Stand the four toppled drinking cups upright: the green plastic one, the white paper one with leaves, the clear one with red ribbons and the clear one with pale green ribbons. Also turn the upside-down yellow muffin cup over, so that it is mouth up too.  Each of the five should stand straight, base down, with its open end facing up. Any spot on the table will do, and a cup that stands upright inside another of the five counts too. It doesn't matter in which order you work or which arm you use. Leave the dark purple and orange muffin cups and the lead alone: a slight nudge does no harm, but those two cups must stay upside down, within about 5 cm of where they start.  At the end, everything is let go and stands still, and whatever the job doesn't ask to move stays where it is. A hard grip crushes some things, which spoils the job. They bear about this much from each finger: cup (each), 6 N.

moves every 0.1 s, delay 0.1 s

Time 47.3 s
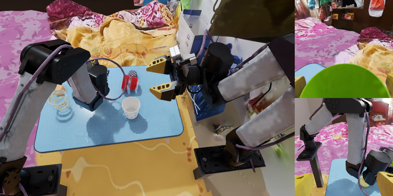C559 R504602326401501487487503599073 L432652377433506574574503567094

L504463504500505500500
L508467506499512500500
L510477505496517502500
L512485504494522503500
L515484506495524503500
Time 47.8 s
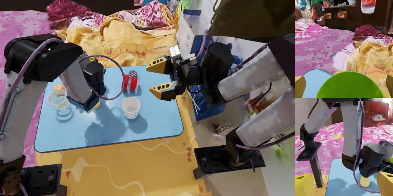C559 R504602326401501487487503599073 L434647375444511582583510555094

L517480508496525502500
L517478509497526501500
L519478508497526500500
L521480507497527501500
L523481506496527501500
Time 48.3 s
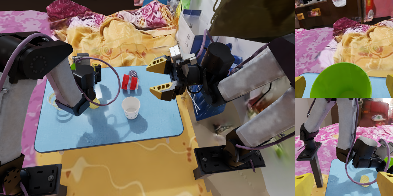C559 R504602326401501487487503599073 L438646374471520594595518526094

L524483505496527502500
L524485504495527502500
L525487502494527502500
L525489500493527503500
L525490499493527503500
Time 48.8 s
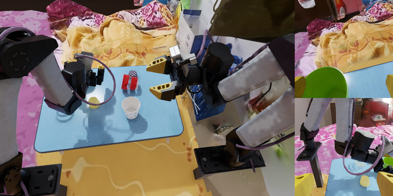C559 R504602326401501487487503599073 L445645373501529596597522493094

L526491498493527503500
L525492497493528503500
L525493496492528504500
L525492496493528504500
L527490498493528503500
